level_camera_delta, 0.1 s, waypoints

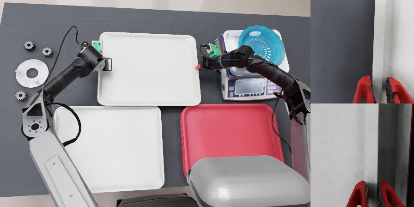R 315 909 433, -40 89 19, 91 41 3, 7. L -123 910 419, -1 94 34, 100 0 4, 10. Camera 1010, 12 95 28, 99 -13 0

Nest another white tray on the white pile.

R494497487500500500493 L492496487500500500490
